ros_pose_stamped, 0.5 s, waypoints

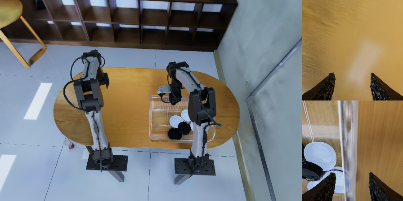R 347 -115 110, -12 -1 -99, 99 0 -12, 45. L 421 319 106, -1 -1 -100, 37 -93 0, 49. Camera -195 15 956, 54 0 -84, 4 -100 2
right_pose: {position: {x: 0.3474, y: -0.1150, z: 0.1102}, orientation: {x: -0.704, y: -0.708, z: 0.047, w: 0.040}}
right_gripper: {position: 0.0453}
left_pose: {position: {x: 0.4212, y: 0.3186, z: 0.1060}, orientation: {x: 0.982, y: 0.187, z: -0.006, w: 0.002}}
left_gripper: {position: 0.0486}

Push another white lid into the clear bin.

right_pose: {position: {x: 0.3517, y: -0.1147, z: 0.1243}, orientation: {x: -0.701, y: -0.712, z: 0.033, w: 0.031}}
right_gripper: {position: 0.0509}
left_gripper: {position: 0.0480}
